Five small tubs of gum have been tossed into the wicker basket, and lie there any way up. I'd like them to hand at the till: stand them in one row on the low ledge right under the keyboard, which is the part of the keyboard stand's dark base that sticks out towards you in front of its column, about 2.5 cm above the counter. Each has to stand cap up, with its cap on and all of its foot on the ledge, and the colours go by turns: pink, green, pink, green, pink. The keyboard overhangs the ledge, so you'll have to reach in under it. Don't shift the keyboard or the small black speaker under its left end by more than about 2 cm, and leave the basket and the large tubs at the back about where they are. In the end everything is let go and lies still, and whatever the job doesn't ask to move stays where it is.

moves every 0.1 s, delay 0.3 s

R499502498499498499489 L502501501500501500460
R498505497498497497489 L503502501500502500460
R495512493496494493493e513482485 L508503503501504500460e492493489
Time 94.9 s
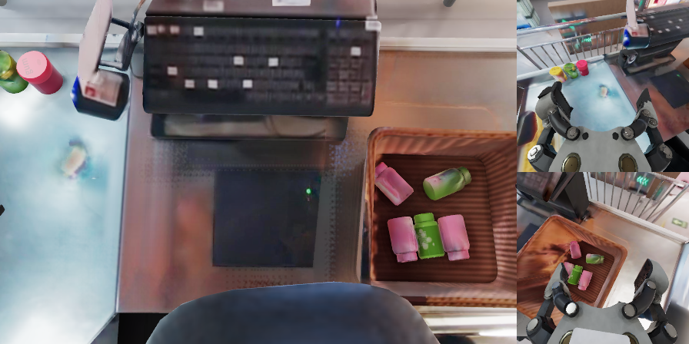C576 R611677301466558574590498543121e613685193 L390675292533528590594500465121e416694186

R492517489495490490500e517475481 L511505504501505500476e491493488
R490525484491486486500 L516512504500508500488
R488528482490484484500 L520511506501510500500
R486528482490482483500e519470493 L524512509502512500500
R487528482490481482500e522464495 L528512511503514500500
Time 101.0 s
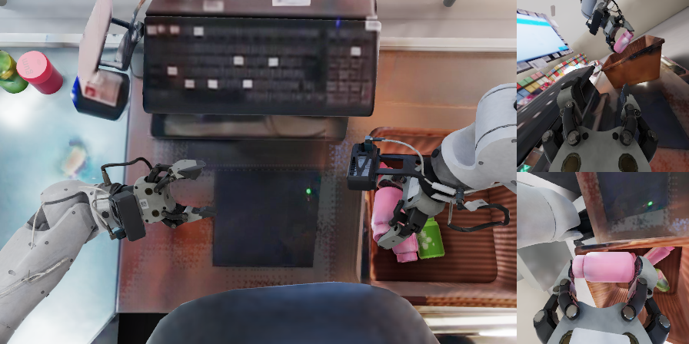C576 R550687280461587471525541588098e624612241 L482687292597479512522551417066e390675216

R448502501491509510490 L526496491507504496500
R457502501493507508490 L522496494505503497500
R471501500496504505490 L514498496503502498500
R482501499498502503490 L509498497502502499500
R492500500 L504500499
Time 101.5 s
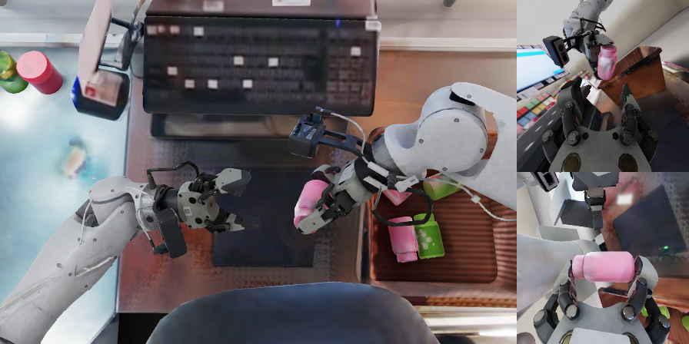C576 R517683283433568470532563571098e615611254 L500684286595468498520564425066e400683222

R497499500 L502499500
R499498500
hold
hold
hold
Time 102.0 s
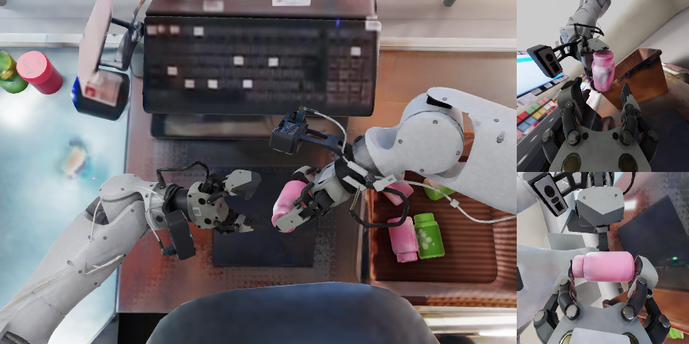C576 R510684283430565470532566568098e612612257 L503683285594467495519565427066e402685224

L509498498
L516496498501499499500
L523492497
L527492497
L523492497
L518493498
L509496499500501500467
L503498499500501500467
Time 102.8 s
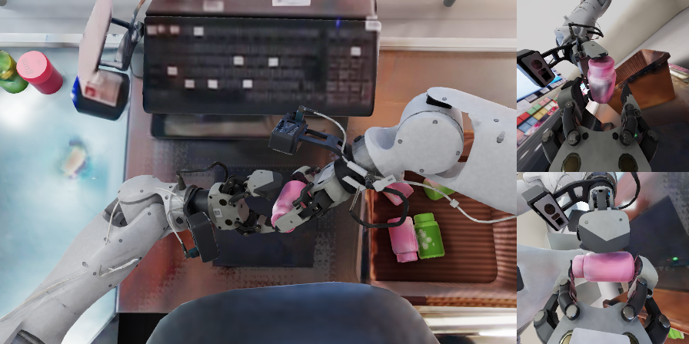C576 R510684282430564470532566568098e612612257 L513681285594467496520566427066e406687225

L500500500500500500479
L501501499500500500482
L501500499500500500482
L500500499500500500482
R500500501500500500514
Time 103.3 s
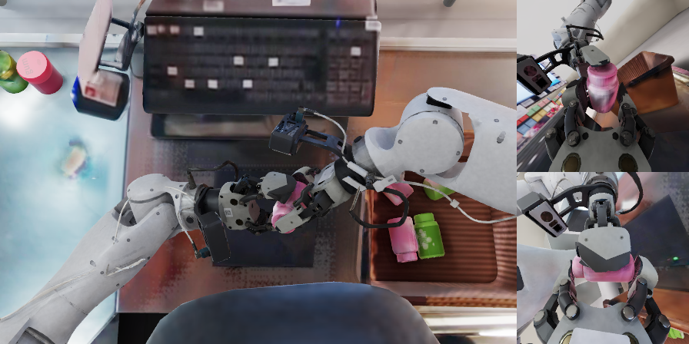C576 R510684282430564470532566568098e612612257 L516679284594466495520566427052e408688226

R500500501500500500511
R501499502500500500508
R503498500
R512494503 L501502502499498500490
R520489506501499499500 L502503504497497500490
R534489511504496497500 L504505508494494499490
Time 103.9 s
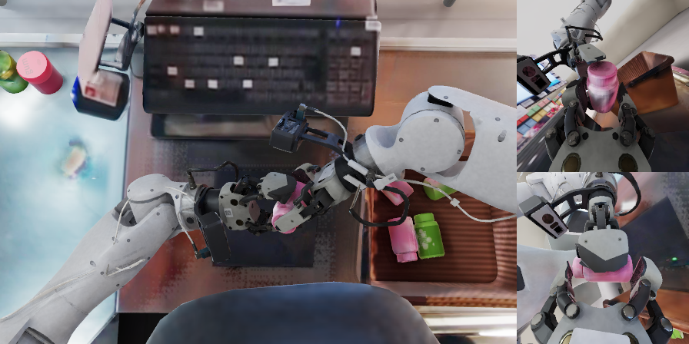C576 R510683283429564470532566568107e612612257 L516679284594466495520566427051e408688225

R544491513507492495500 L506506511492491499490
R555499516512489492500 L508510515488488499490
R562505515514486490500 L510511519486485498490
R562516512515485489500 L511514521484483498490
R560525510517484488500 L512515522483482498490
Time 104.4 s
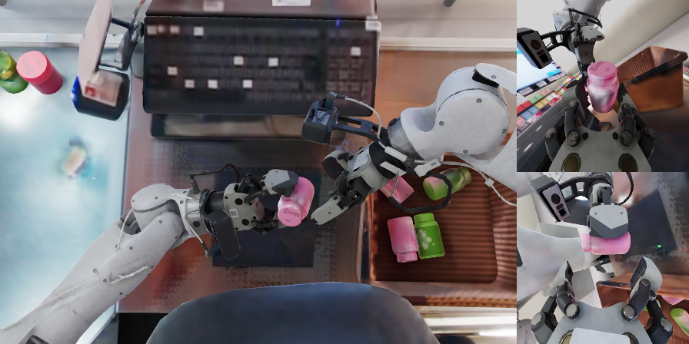C576 R526679287436570469528559576107e617611252 L518683288594467509528558424051e410690222

R557534504516482488463 L511519524483482498490
R553539501516482488463 L511521526483482497490
R550542501516482488475 L510527531483482497490
R549543502515482489493 L510532533483482498490
R548540506515483489500 L509537536482482499490
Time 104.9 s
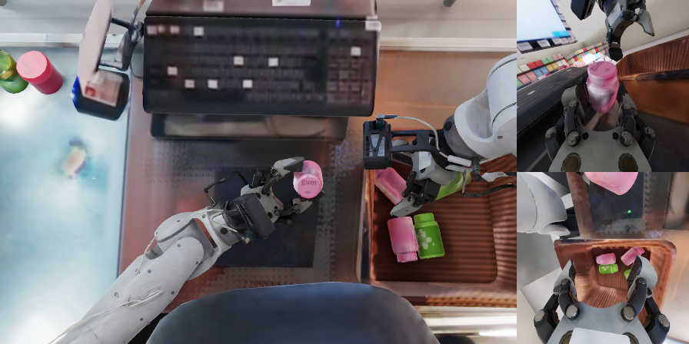C576 R557690293462590478509527596087e624614244 L524692301584474547554535423051e420696212

R549539509515483489500 L509540537482482498490
R545536512514483490500 L510540535484482498490e548503503
R551533516514482487500 L512539532485483498490
R543529514512486489500 L512532525487487498490
R532527509508490492500 L511526519490490499490
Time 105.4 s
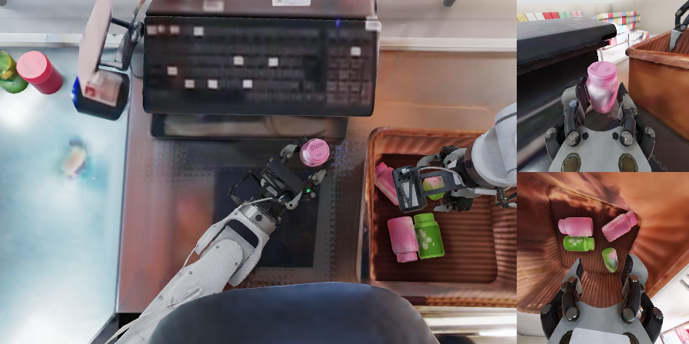C576 R581709299485599499481498598071e630622236 L529710319562492578578512439051e438701210

R516521502504495497500e499497501 L507516513494493499490
R507513500e495488507 L506511507496496500490
R506505500 L502505504498498500490
R504501501 L501500502
R502501500 L500499501
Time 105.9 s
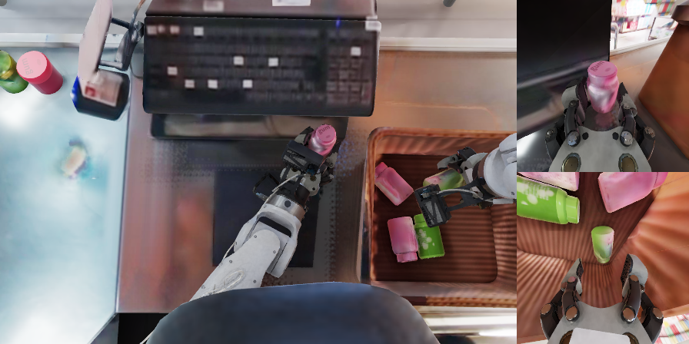C576 R595721304496599513462486592071e631623233 L533724328546506588589501454051e455700213

R502501500
R502501499
R502501499
R502501499
R502501499
R501501499
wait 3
R500507501 L502500504
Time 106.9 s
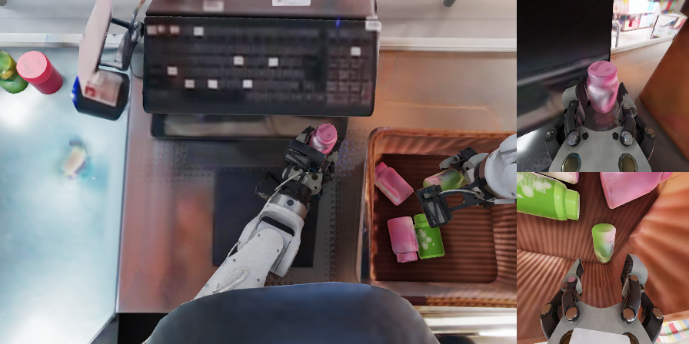C576 R596722305497599514461486591071e630620234 L534725329545508589589500455051e457699214

R500514502500500499500 L503500508
R500523503e488492522 L507501516501500499490
R499529503e485493527 L510502522
R502530501 L511503523501499499490
R501530500 L510501521
R500522501 L508503515e504491525
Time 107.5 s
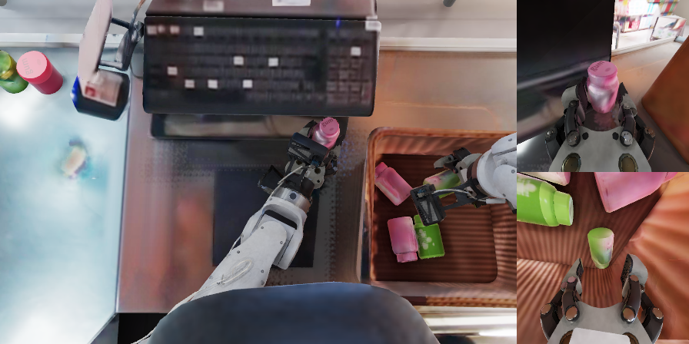C576 R596726306497599515462485591071e628619238 L535725332545507589589500455051e458698217

R500516500 L505503512e500492521
R499508501500500499463 L504503506
R500504500500500499463 L502503503
R499501500500500500475 L502501500
R499500500500500500483
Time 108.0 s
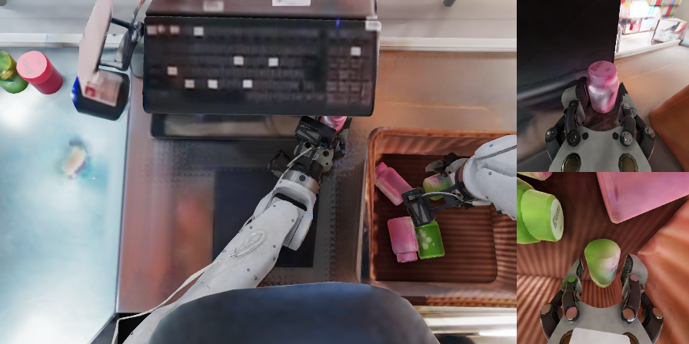C576 R596738307498599514462487591071e624621247 L540726342544505590590499456051e463694229

R500500500500500500483e497497503
R500501500500500500483
hold
hold
hold
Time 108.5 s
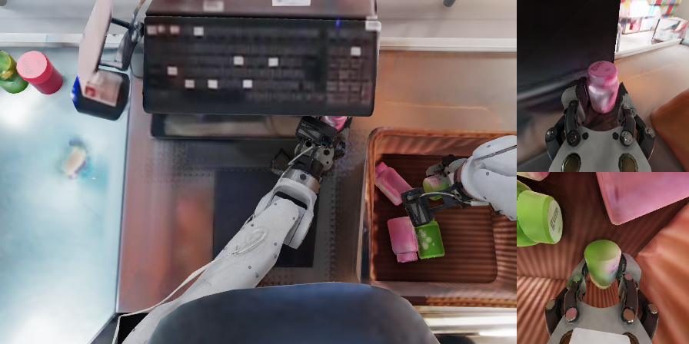C576 R596739307499599514462487591052e623621248 L540727342544505590590499456051e464693230

R500496499 L499501500500501500514
R500491499 L499501501500500500506
R496478497500498500490 L498501501
R493468496500496500490
R484454495501493500490 L498500499
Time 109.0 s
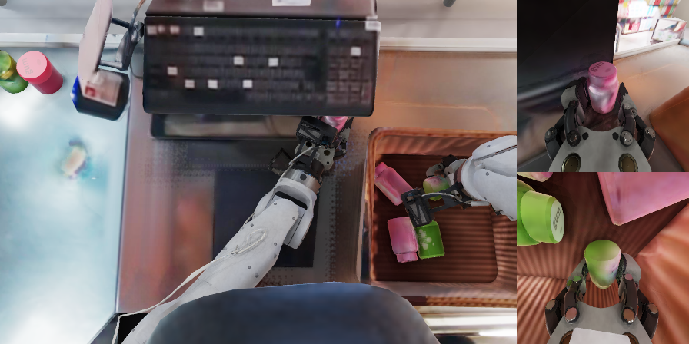C576 R596739307499599513462487591052e623620248 L541727342545505589589499455053e464693230

R479445494501491499490e497466485 L497500498e491502502
R470439493500489499490e489458489 L494501492e485505497
R468436492500486496490 L494499487
R461442492501485497490 L488498480498501501500
R456448493501486498490 L481498477496501503500
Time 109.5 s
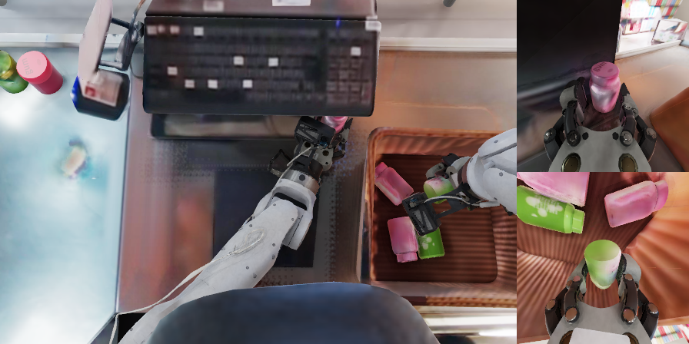C576 R588719302498599511452490587052e623610241 L539727342544505590590499456057e461694229

R449460494500488498490e459454508 L473495475493500504517
R443469496500488497490e447453515 L469493473490500505517
R440480495500488495490 L463491474487500507511
R433488496501490497490 L459490476484500508500
R437501494500490497490 L457488478483500509500
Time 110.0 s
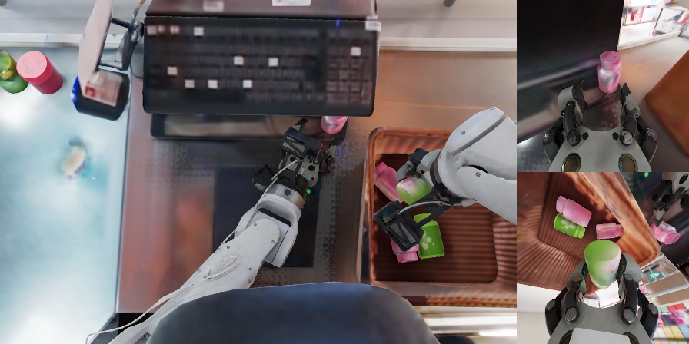C576 R566695297499600508434493575052e611591241 L530725331544515588590499456067e448699220

R443510492499490497490e439488521 L456488479482500510500
R455527487499490497490e446498522 L458488477481500510500
R465539486500490497490 L460488476481500510500
R476554480498491497490 L462488473482500510500
R482564477497491497490 L463489471482500510500
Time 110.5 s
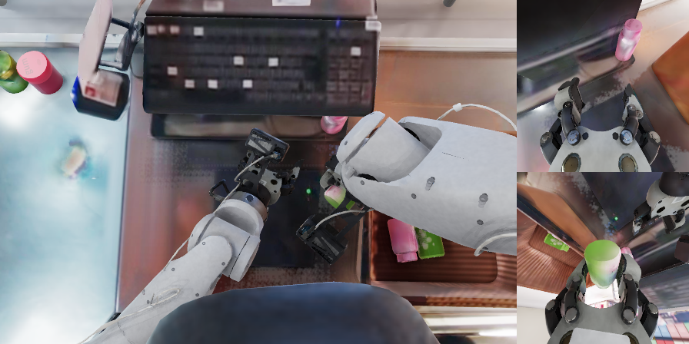C576 R537692295500600508424495565052e586580250 L512722320540547579589500455073e431699214

R486567476497491497490 L464490470482500510500
R487566476497491498490 L464490470482500510500
R490557480498493498490e479545527 L467490472483500509500
R493549484498495498490e485543522 L469491475484500508500
R493535489498497500490 L465493485490501512500e445430550
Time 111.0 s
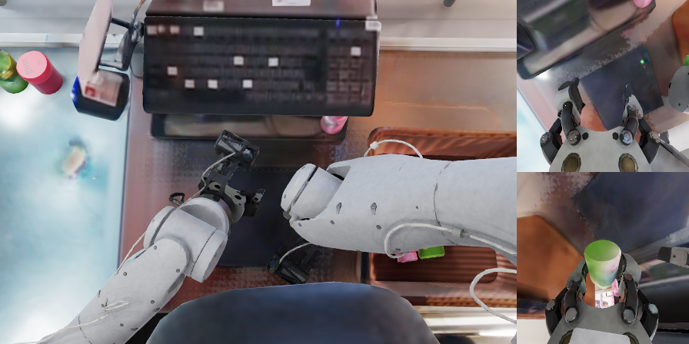C576 R523721287503600508414498551052e566593267 L491719301526581552589500454073e419693221

R496524493 L475494488492501509500e470449530
R499513498 L484496492495501505500
R500508499 L490497497498500503500
R500503500 L496499497e496489505
L498499500e497492504
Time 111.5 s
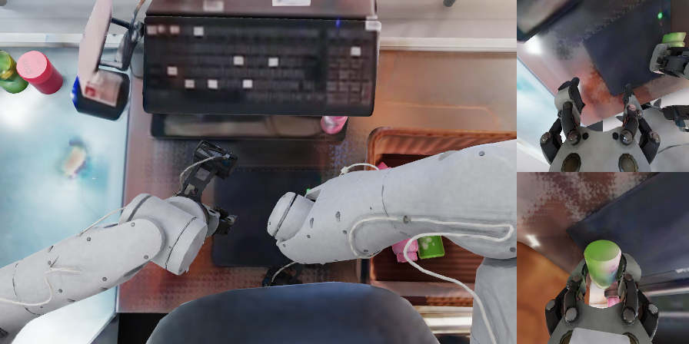C576 R520739281504600506411501545052e559608275 L478716289516594530589500454073e397670240

L498500502
hold
hold
hold
hold
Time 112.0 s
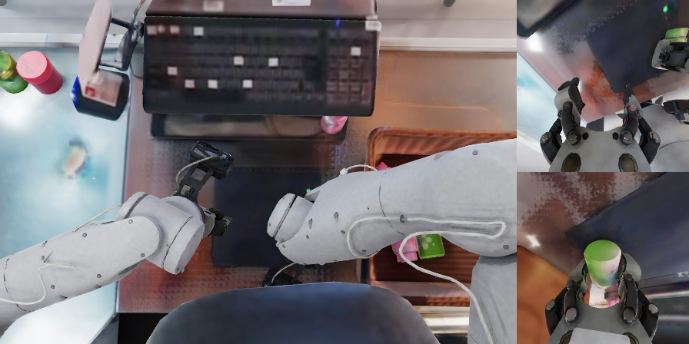C576 R520741281504600506411501545052e559610275 L477715288514595528589501454073e396666242

R500500500500499500516
R500500500500499500516
R500498499500500500512 Le496488506
R500496499 Le495484508
R500485501500501500500 L498499502
R500475502499502501500
R501459506498505504500 L501500500499500500500
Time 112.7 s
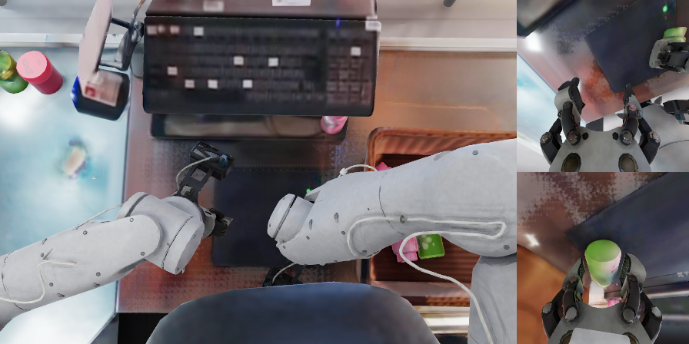C576 R520741281504600506410501544066e559610275 L477715288515595528589500454073e395664243

R503448508497509506500 L503500499e501487510
R505437513496513508500 L508501498498500501500e505485517
R507431515495516510500e556468471 L509502499497500503500
R509430518495518512500e559474467 L517504497495501503500
R510432517494519513500 L521505495494501503500
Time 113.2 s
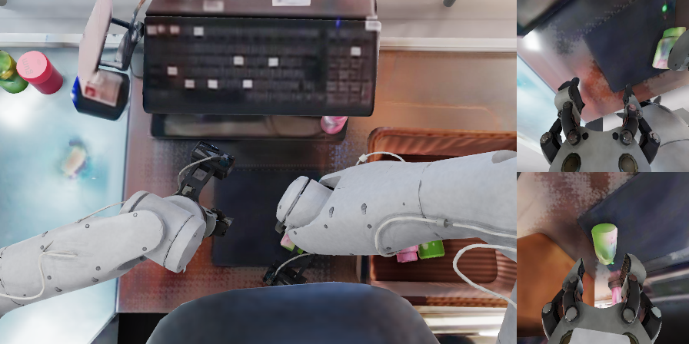C576 R522723282500600500415500552066e569597269 L478716288514595527589500454073e395660246

R520446513494519512500 L526506495494501503500e528490528
R530459510495519512500 L530507495493501504500e532487531
R544479501493519512540 L533507496493501505500
R552492496493519513540 L537508495492501505500
R558507491492519512532e559529457 L538508494492501504500
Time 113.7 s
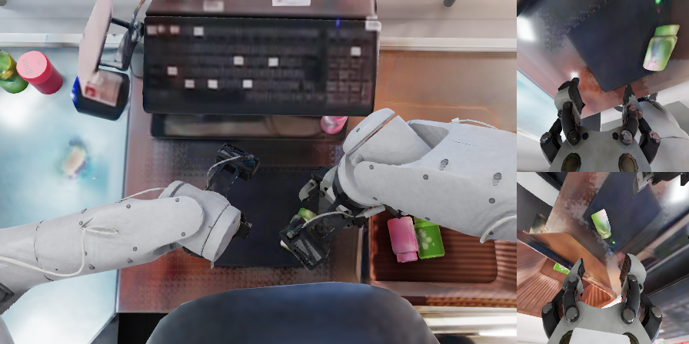C576 R530693287480598491436493576066e595587252 L487719285509598516589500454073e406657257

R558516489493518512513e553536454 L539507494492500504500e547490520
R554528488493517511500 L536506494493500504500e544487517
R548535489493516512500 L532505498495501504500
R539542491494515511500 L527505498495501503500
R530547493495514509500e515535484 L524504497496500502500
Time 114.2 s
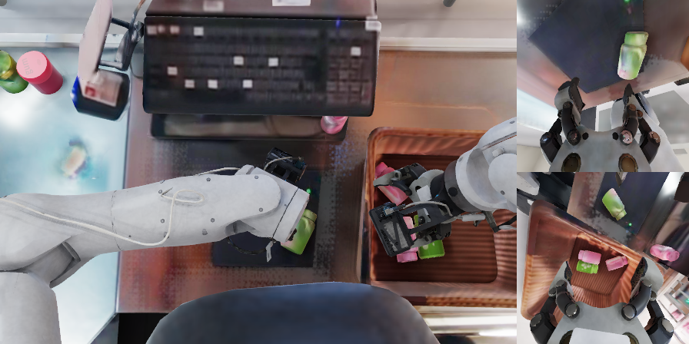C576 R558696283460591489463495593110e622599233 L506723282501600501589500454073e427655268

R520541493496510507500e505517497 L519503497497500502500e524488505
R518536492496507504500 L516502497497500502500e521485505
R509524495497504503500 L509501502
R502515497498502502500e497498509 L506501500
R498506499e496490510 L503500499
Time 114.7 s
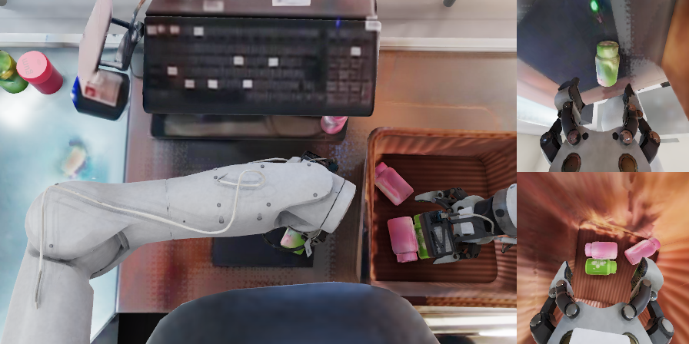C576 R575715279446584492483498598110e633617222 L517725280497600493588500453073e442652271

R502503497 L502500499e502493502
Le502493502
hold
hold
hold
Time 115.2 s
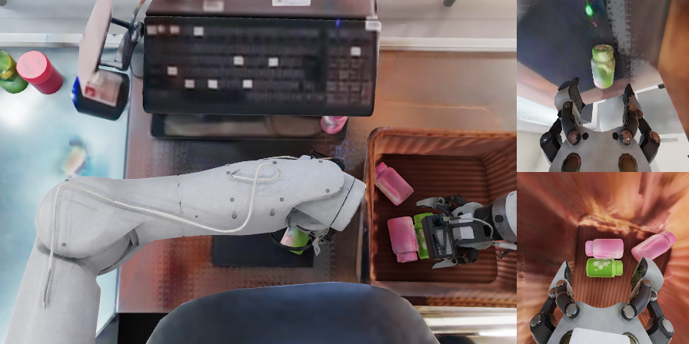C576 R577722278444582492486500599110e633619224 L520725280495600493589501454073e446649272

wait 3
L500505499
L500509499
L500519498
L500526498499500500500e504505498
L499528496e504505498
L497526498
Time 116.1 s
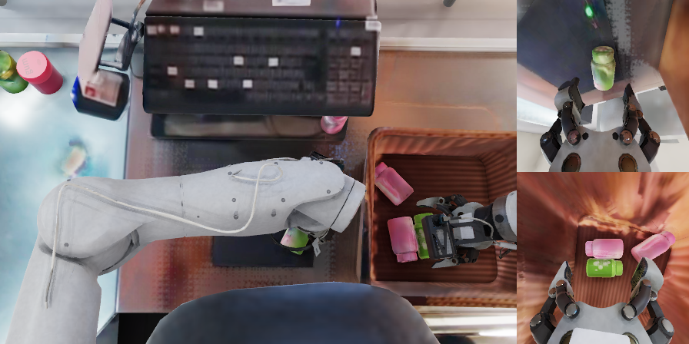C576 R577722278443582492486500599110e633619224 L520727280495600493589501454073e446649272

L498519497
L499513496
L500507499500500500460
L500504499500500500460
L500501499500500500472e501494502
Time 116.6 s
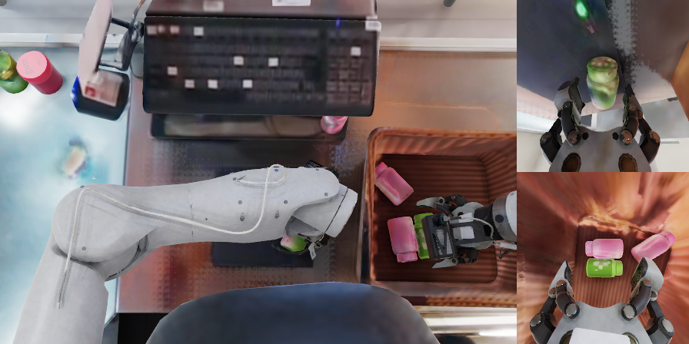C576 R577722278443582492486500599110e633619224 L520739280495600492589501454073e448653270

L500501499500500500482e501493502
L499501500500501500482
L499501500500501500482
hold
hold
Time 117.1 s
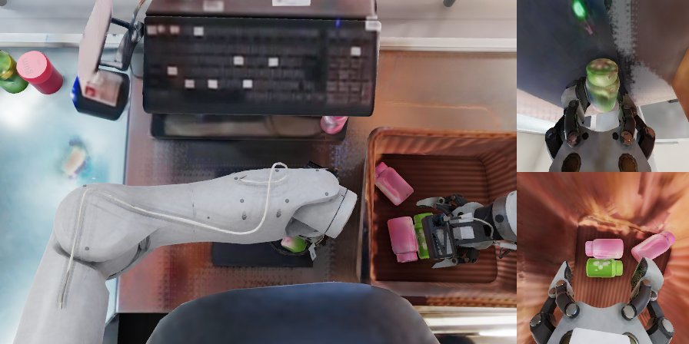C576 R577722278443582492486500599110e633619224 L520740279496600492589500454052e449653271

L499497501
L499494502501500499490
L500491509506500497490
L500490515509499495490
L500488524514500493490
L499488530518500491490
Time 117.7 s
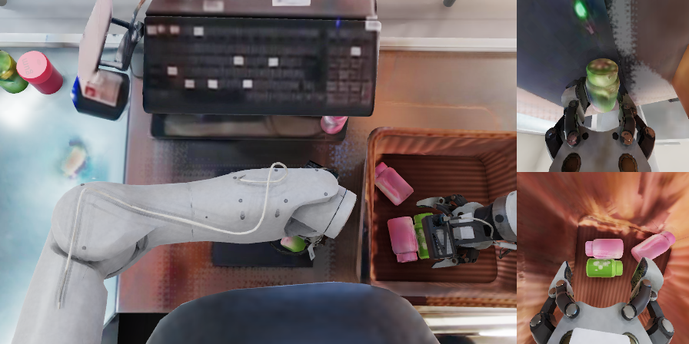C576 R577722278443582492486500599110e633619224 L520739280496600494589501453052e447652271

L500491532521500489490
L499495532522500488490
L499497528522500488490
L499497526522499487490
L500497521522500487490
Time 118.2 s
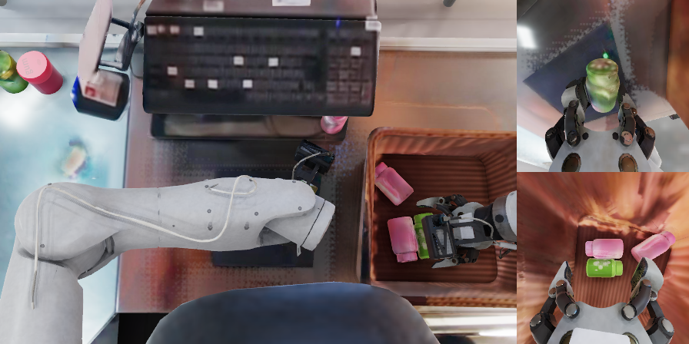C576 R577722278443582492486500599110e633619224 L520734295512596526589502454052e436654270

L498498519522500488490
L499498518522499488490
L499499519522499488490
L498499519522499488490e489537466
L496499521522499489490e494537463
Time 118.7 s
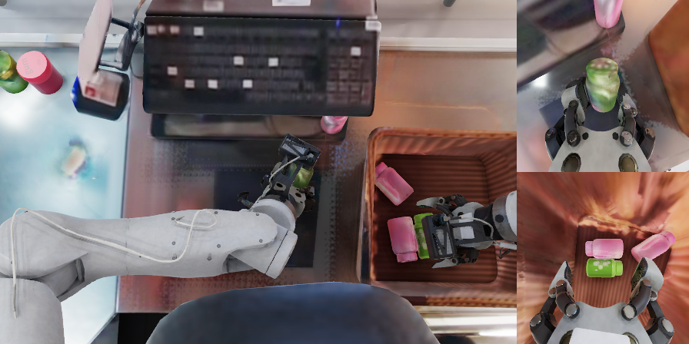C576 R577722278443582492486500599110e633619224 L520731310532570564589501454052e424666261

L495499522520498489490
L494498524520498489490
L495497523517499491490
L495498520513499493490
L496497516509499495490
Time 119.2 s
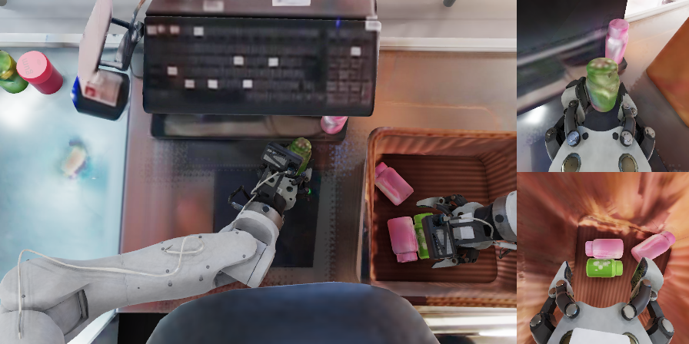C576 R577722278443582492486500599110e633619224 L520728321543530585589500454052e421681247

L497498512505499497490e508508493
L499498506e504505494
L499499502
hold
hold
